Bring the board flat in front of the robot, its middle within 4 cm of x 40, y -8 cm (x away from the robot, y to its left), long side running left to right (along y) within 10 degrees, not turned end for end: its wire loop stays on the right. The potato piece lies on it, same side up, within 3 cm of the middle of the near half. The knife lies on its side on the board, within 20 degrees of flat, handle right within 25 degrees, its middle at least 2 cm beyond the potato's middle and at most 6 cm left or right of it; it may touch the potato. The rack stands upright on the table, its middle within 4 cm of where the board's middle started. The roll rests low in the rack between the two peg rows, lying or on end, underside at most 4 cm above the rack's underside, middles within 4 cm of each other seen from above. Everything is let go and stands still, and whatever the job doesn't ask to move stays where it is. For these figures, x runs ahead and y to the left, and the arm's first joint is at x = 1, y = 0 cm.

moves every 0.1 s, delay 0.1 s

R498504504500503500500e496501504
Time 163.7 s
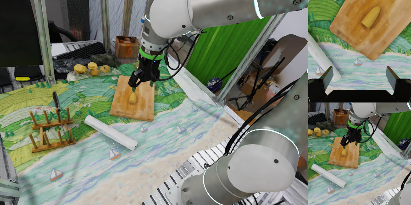C544 R517636402501600498419499441095e584483319

R493514514500510500500e484504515
R488528528500518500500e470509529
R487543538500524500500e458515542
R490555545500528499500e452522550
R495561544499529499500e451528552
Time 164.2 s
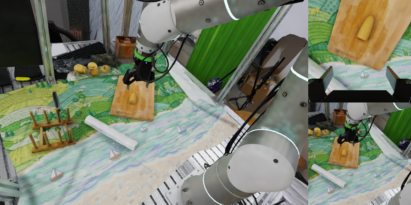C544 R510649416499600500404499473095e573488330

R498561541500526499500e456531548
R502553534500521498500e465529540
R504537521500512498500e477521527
R503517511500505499500e489510512
R501504505
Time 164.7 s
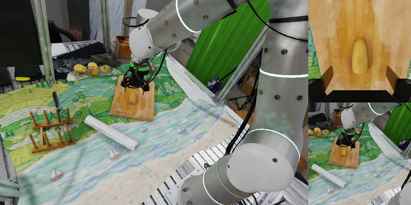C544 R510669428500600500400500503095e558497346

R499499503
hold
hold
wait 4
R501504500500500500478
R501507500500500500478
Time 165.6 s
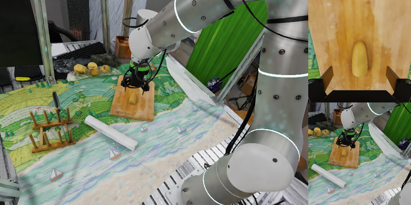C544 R510669429500600500400500504094e557498347

R501510500500500500478
R501513499500499500494
R502514498
R503514497
R503512497
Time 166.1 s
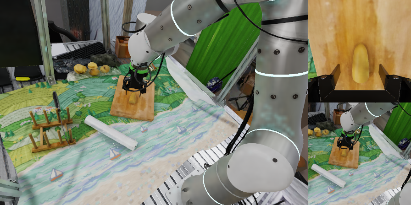C544 R510674430500600501400500503072e555500349

R502511498
R502507498499500500460
R502504498499500500460
R500501500500500500460
R499500500500500500460
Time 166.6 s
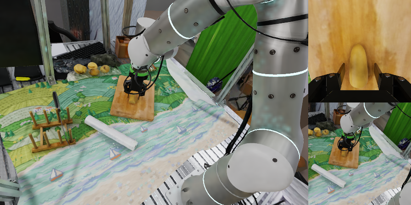C544 R510677429500600500400500503038e554502350

R499500500500500500462
R499500500500500500465
R499500499500500500465
R499500499500500500465
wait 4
R506492502
R511484505
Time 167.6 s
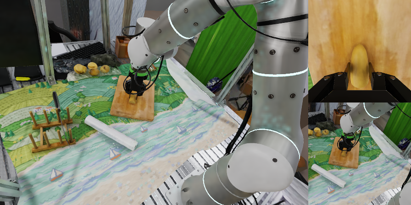C544 R510677429500600500400500503036e555501350

R517479509
R520477511
R515485508
R508493505
R504499501
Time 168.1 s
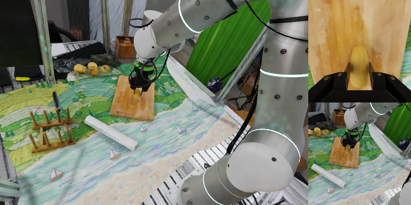C544 R516669432500600500400500503036e560498348

R504500500
R503500501
R502500501
hold
hold
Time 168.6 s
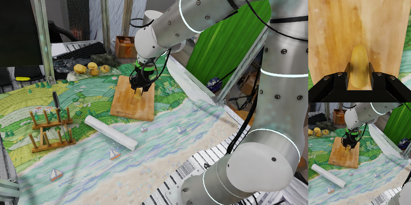C544 R516669432500600500400500503036e560498348

hold
R504501502
R507503503
R511504505
R513506505
R515507506
R515507505
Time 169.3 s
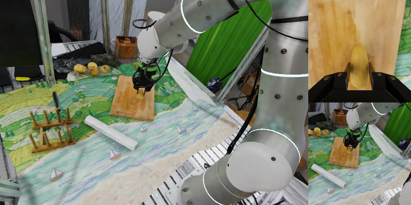C544 R521670434500600500400500503035e561498349

R509505503
R509505503
R510506504
R513507504
R514508504
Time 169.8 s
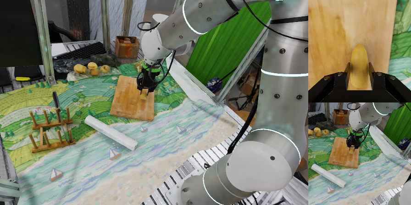C544 R526672436500600500400500503035e562499351

R511509503
R508510503
R504509501
R502508500
R500505500500500500523
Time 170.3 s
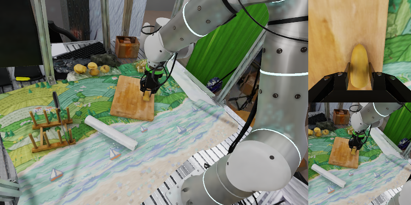C544 R530676438500600500400500503035e562500353

R500503500500500500523
R500501500500500500523
R499501500500500500518
hold
hold
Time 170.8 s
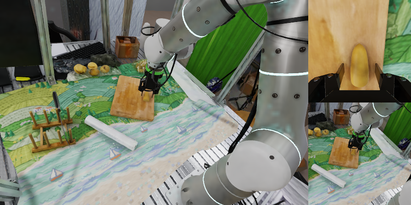C544 R530676437500600500400500503059e562500353

hold
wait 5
R497487498500499499500
R494474496500497498500
R484460495501492495492
R476453493501490493492
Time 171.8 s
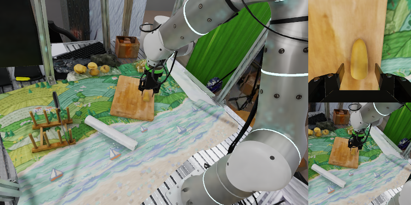C544 R530670435505600499400505499058e562498349

R471456492502489494492
R471461494502489494500
R483478495501494496500
R489491499
R498498500
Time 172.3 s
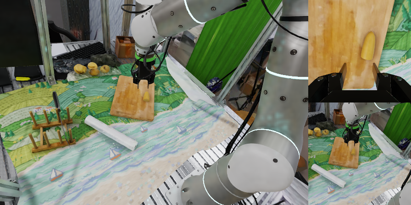C544 R520656432514599502402514487050e562494342

hold
hold
hold
R497499500e499501501
R485498500499498499500e493504502
R466497499499496498500e483508505
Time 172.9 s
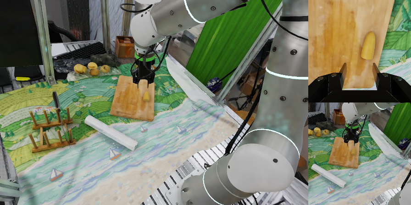C544 R520656432515599501402515487050e560495342

R444496498499493497500e473513506
R427495494500491496500e464518505
R413494488500490496500e457522503
R404493479499489496500e452527501
R399493472500489495500e448531497
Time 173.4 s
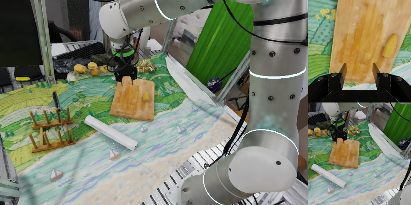C544 R491653427524597500406523475050e544503343

R397493464501489495500e446534492
R398494453501489495500e445537487
R404495445501489495500e447539482
R411495440501489496500e451539479
R422496438501490497500e456538476
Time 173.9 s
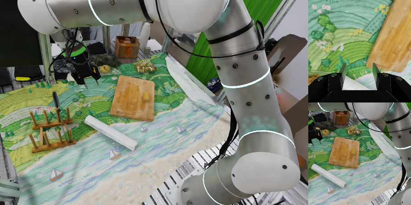C544 R452650406535593506414535462050e521519338

R434497439500492497500e461537475
R447498444501493497500e466535476
R457499452501495498500e474530479
R469500462500496498500e481523484
R480501476e488515490
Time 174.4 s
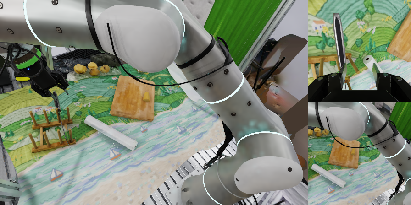C544 R431648381541591511421541455050e507532328

R489501490e496505495
R496500497
hold
hold
hold
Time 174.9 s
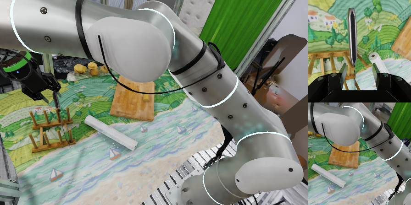C544 R428648379540591511421541454050e505536327

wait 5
R500504500
R500508500
R501513500
R502516499
R503517499
R502517500
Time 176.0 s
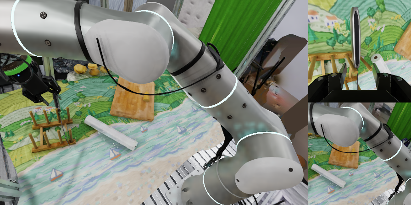C544 R428653379540591511421540454050e504537327

R503516500
R504516501
R506515501
R508515502
R508513502
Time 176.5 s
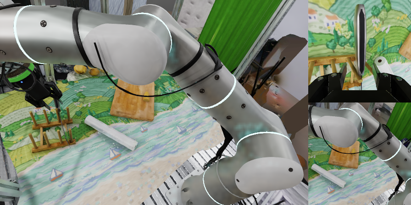C544 R429660379540591511421540454050e504538327

R507510501
R504505501501500500460
R502501501500500500460
R502499501500500500460
R500499501500500500467
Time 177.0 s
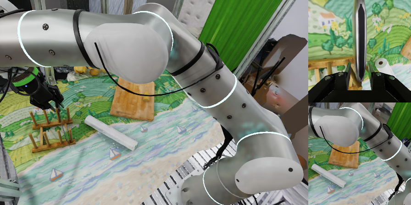C544 R430663379540591511421541454020e504537327

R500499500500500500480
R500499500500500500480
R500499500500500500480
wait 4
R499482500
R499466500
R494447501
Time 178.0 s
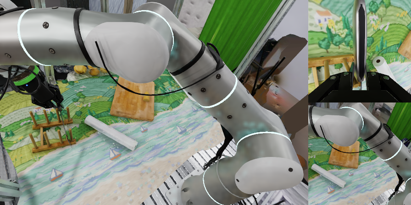C544 R432658379542590511422542454020e506534327

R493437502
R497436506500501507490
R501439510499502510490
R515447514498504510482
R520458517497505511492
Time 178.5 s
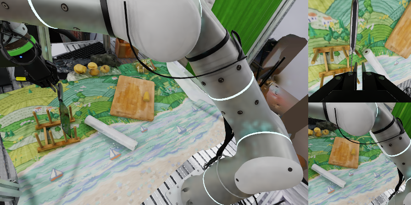C544 R432630382532594509417532455000e515522328

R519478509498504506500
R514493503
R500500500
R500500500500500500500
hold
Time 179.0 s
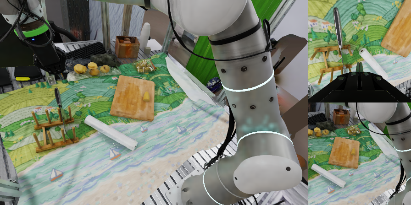C544 R436623386527596506413527458000e524512329

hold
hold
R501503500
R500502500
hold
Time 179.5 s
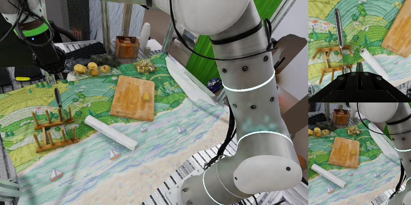C544 R436623386527596507413527458000e524511329

hold
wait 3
R498505500500500499540
R496511500500500498540
R496516499500499498540
R495516499501499498536
